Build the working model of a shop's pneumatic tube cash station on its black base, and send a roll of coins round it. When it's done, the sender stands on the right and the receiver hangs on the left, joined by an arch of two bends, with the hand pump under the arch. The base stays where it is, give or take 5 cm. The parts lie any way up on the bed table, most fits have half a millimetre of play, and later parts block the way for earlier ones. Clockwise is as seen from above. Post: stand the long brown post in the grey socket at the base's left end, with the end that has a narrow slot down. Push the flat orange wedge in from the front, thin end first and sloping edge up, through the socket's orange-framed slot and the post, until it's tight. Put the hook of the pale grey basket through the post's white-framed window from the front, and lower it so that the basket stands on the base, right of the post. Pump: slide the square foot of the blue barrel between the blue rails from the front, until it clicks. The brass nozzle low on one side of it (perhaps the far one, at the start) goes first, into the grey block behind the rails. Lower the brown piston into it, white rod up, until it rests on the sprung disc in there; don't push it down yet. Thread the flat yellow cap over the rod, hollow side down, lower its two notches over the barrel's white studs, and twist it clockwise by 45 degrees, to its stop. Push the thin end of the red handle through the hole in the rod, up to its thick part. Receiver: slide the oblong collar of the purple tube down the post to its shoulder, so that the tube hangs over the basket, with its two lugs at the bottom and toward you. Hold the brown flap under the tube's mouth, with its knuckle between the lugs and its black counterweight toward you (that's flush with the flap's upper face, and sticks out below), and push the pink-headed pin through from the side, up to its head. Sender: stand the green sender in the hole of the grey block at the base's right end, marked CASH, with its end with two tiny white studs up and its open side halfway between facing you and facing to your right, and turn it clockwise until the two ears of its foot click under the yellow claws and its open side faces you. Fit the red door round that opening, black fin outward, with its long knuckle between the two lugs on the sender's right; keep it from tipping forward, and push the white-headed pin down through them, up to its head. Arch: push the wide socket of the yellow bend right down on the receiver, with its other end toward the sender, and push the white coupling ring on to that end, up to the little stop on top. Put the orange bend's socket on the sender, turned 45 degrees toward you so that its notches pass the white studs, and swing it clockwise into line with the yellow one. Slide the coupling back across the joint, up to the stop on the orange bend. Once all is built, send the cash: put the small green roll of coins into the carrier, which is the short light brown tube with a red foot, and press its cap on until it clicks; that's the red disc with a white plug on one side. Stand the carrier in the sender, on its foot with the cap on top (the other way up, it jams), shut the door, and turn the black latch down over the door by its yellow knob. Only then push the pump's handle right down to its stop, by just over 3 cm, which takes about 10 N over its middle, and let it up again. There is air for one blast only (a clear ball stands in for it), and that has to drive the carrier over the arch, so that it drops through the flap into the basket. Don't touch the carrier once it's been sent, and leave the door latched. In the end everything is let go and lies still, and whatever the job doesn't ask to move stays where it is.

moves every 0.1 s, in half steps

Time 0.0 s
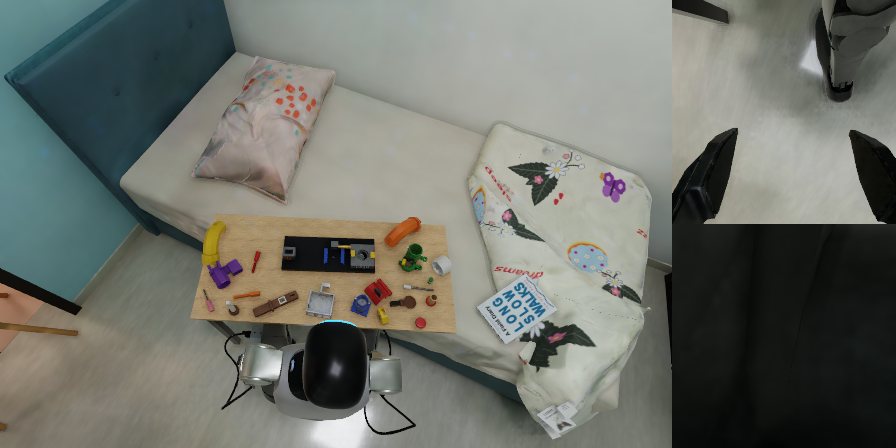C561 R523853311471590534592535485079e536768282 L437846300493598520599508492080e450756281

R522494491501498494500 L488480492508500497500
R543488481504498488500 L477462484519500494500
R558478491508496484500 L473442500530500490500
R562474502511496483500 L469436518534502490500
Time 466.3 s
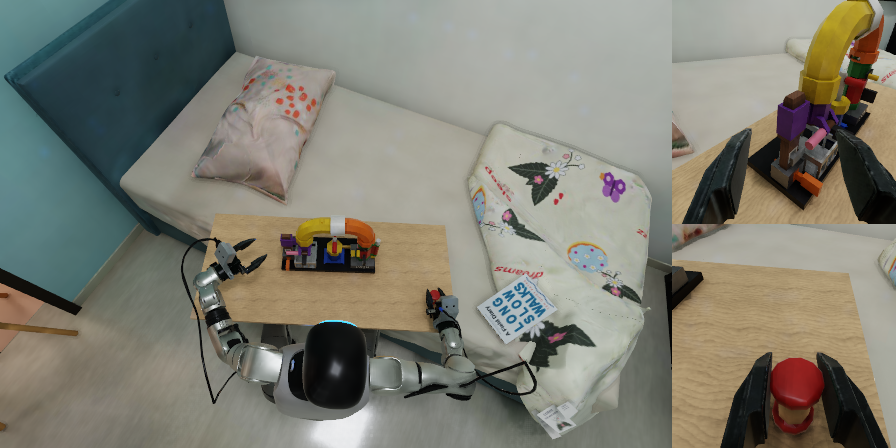C561 R582774343488521597599499512032e578731274 L450742362578500563563500422060e436746292

R498510499497500501490
R501504503500502500490
R500506500497502501518
R500506500497502501518
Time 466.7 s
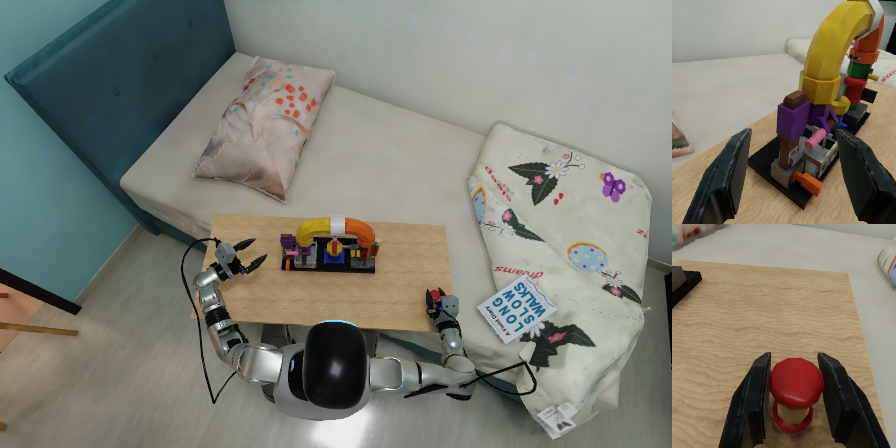C561 R582774343489522597599499512040e578731274 L450742362578500563563500422060e436746292

R498506499497500501515
hold
hold
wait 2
R500498482
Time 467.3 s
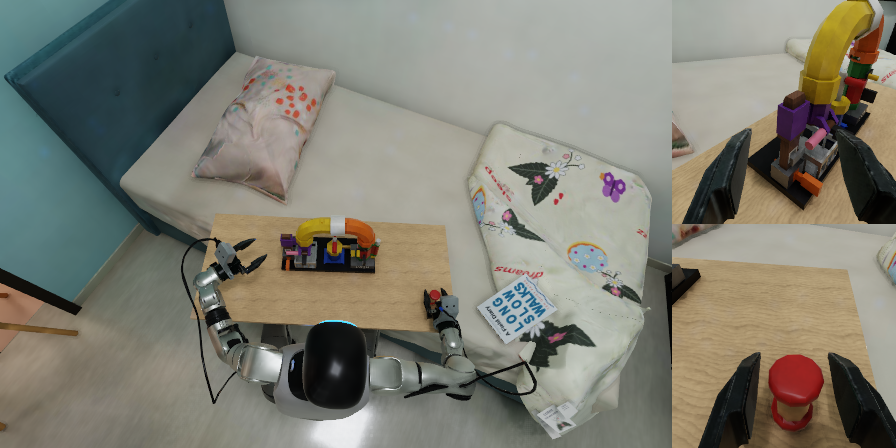C561 R582775342489523597599499511048e578731273 L450742362578500563563500422060e436746292

R503494463
R497478456504500500500
R495468460507504499500
R475456474510506498460
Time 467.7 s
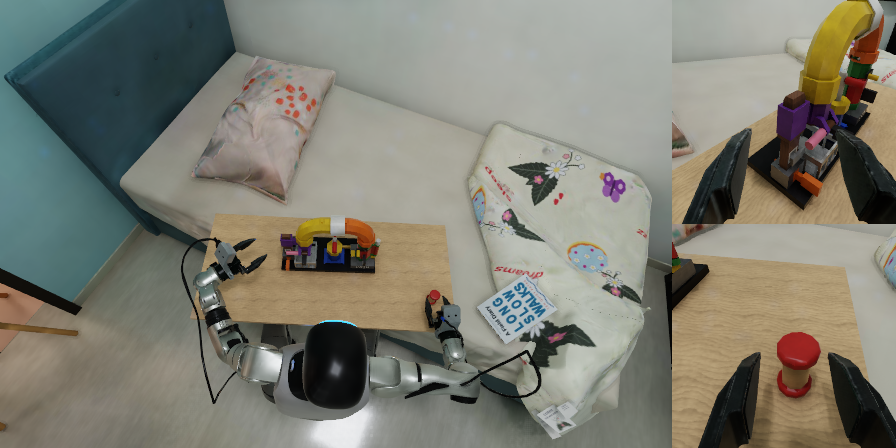C561 R582771335491522597599498510041e579727272 L450742362578500563563500422060e436746292

R459448488512508499460
R431454504511506501471
R421468510508510502491
R403476519506512501500
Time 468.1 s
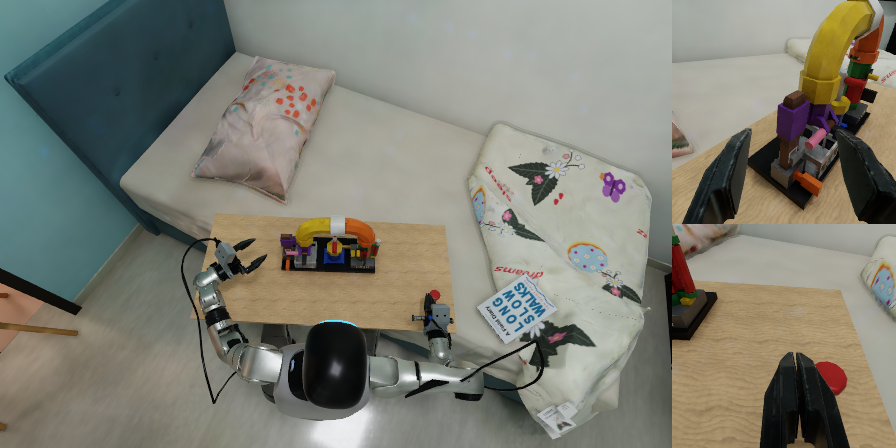C561 R573764336499516599600497502002e579722272 L450742362578500563563500422060e436746292

R394478523504514500500
R386478528504514500500
R383482529502514501500
R384486531500514500500
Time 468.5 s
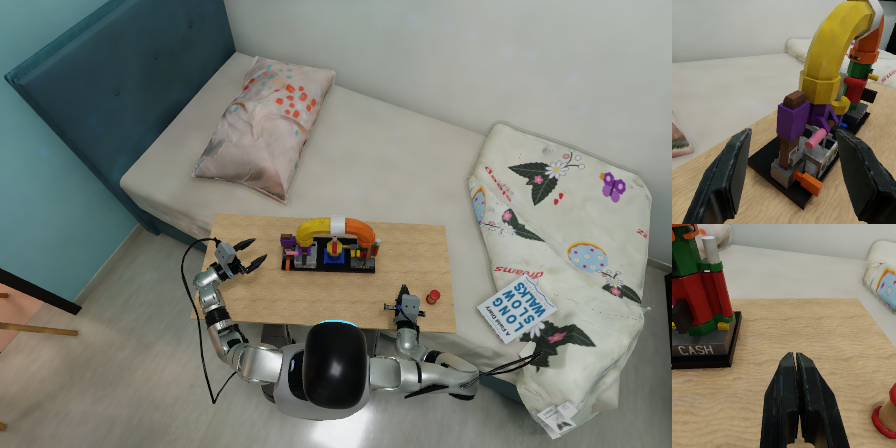C561 R554761342509514599600499491002e577731275 L450742362578500563563500422060e436746292

R387490529499516497500
R387496529497518496500e434636552
R386500531496518496500e403632565
R396510533493518496500
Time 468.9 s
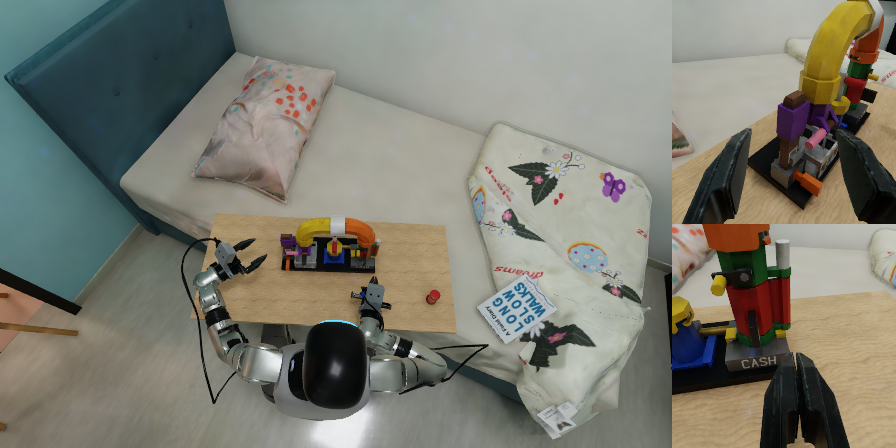C561 R532761348519517597598502480002e565753284 L450742362578500563563500422060e436746292

R406516536493520496500
R434534525490514497500
R457542519490508497500e428536497
R482526509495504497500e462524483
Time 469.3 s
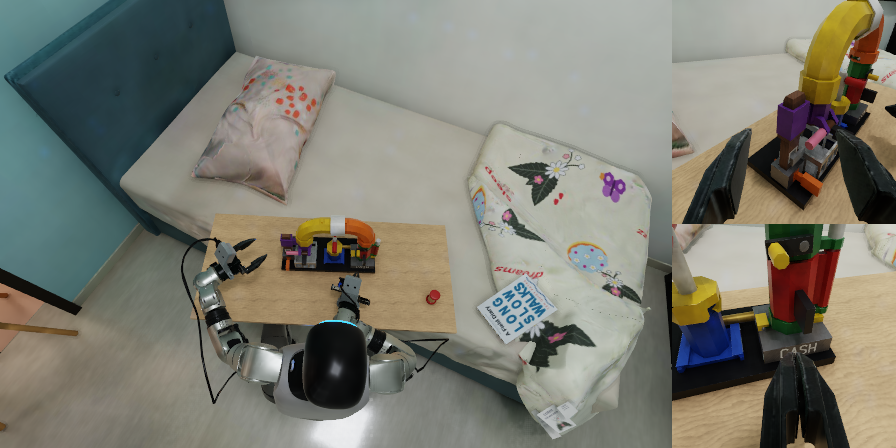C561 R521768352527524593596499472002e550762290 L450742362578500563563500422060e436746292

R489500508
R495484506507498499500
R490486502505498503500
R490486502505496503500
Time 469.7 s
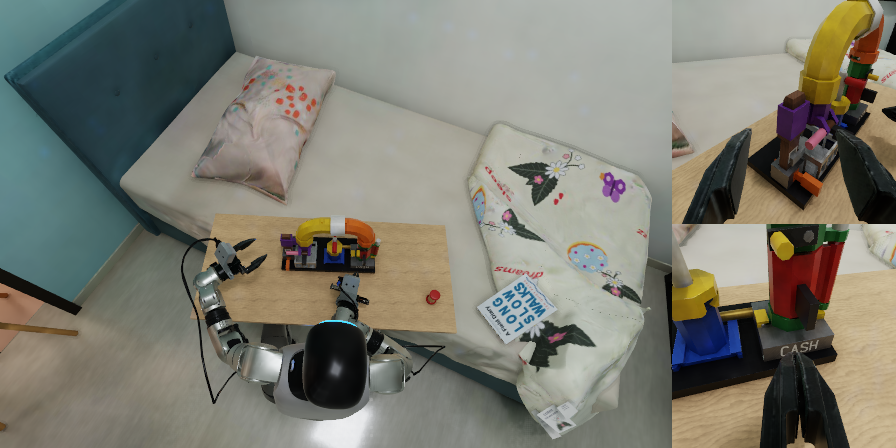C561 R522769353529524593596497471002e548764289 L450742362578500563563500422060e436746292

R490486502505498503500
R488488501504498504500
R489488499504498504500
R488486501504498504500
R488486501504496504500
R488486501504496504500
R487486500504496504500
R487488500504498504500
R496490522505498503500
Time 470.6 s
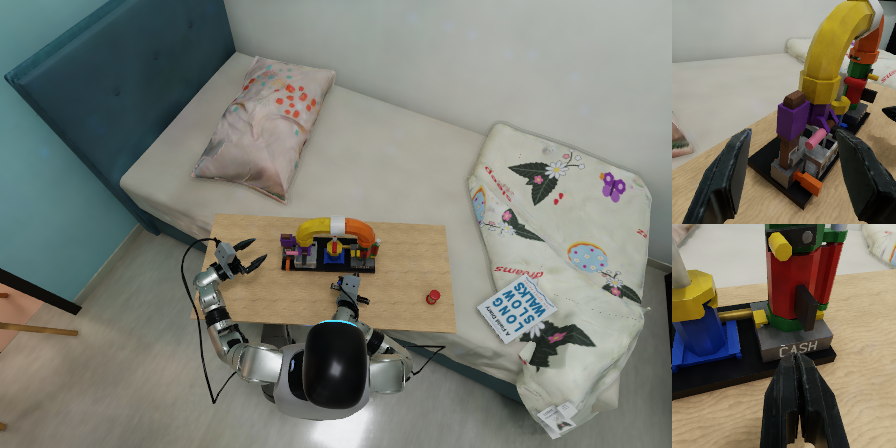C561 R522769353529524593596497471002e548763289 L450742362578500563563500422060e436746292

R504494547505496503500
R515496555506498505500
R523500547504498504500e504496506
R531494513504496504500e519498485
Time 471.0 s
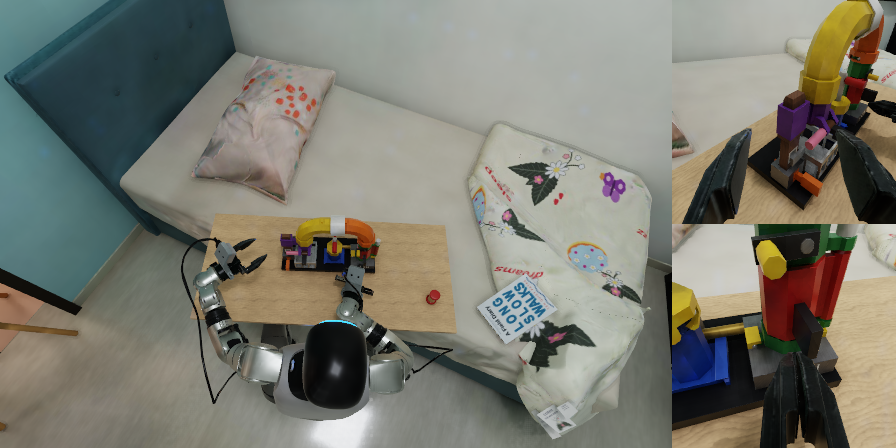C561 R526771361529524593596497471002e550762290 L450742362578500563563500422060e436746292

R538488486505496503500
R543480477507494504500
R540476482510494507500
R543478495509494509500
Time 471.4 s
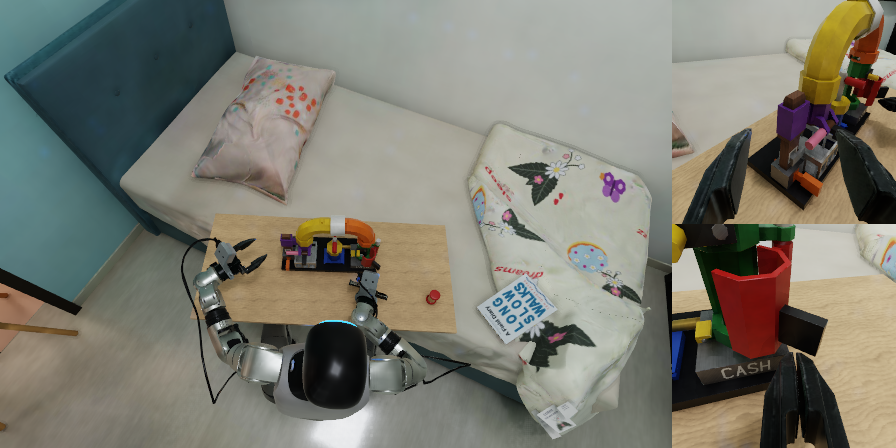C561 R537771357528523593596496472002e558760284 L450742362578500563563500422060e436746292

R545480504508494506500
R547480519508494506500
R546482525508496506500
R538486528506498505500
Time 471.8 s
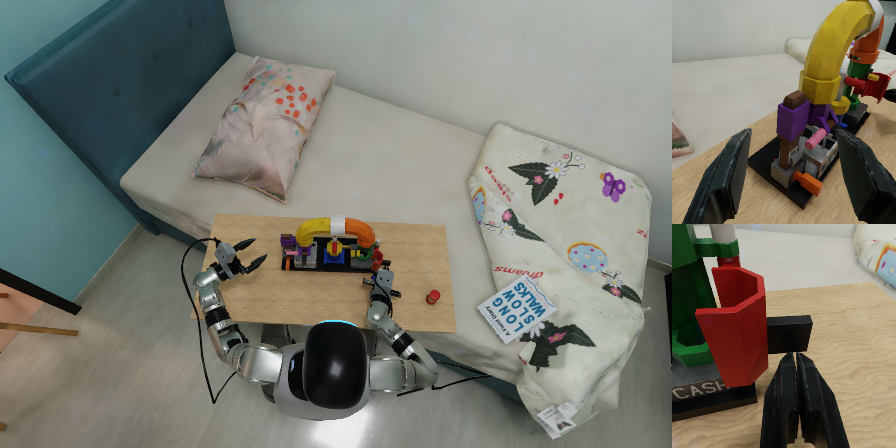C561 R547770359526522594596497474002e564756281 L450742362578500563563500422060e436746292

R527488527504498504500
R518490527504496504500
R516488526504498504500
R509488518
